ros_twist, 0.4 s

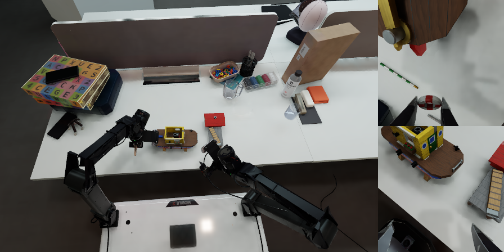R 209 -140 121, 59 44 -68, 59 -81 -1, 87. L 336 191 84, 25 15 -96, -97 9 -24, 25. Camera -124 -36 981, 50 -3 -87, -7 -100 -1

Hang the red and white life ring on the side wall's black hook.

right_twist: {linear: {x: 0.000, y: 0.000, z: 0.000}, angular: {x: 0.00, y: 0.00, z: 0.00}}
right_gripper: {position: 0.088}
left_twist: {linear: {x: -0.116, y: -0.118, z: 0.045}, angular: {x: -0.56, y: -1.00, z: 0.74}}
left_gripper: {position: 0.014}
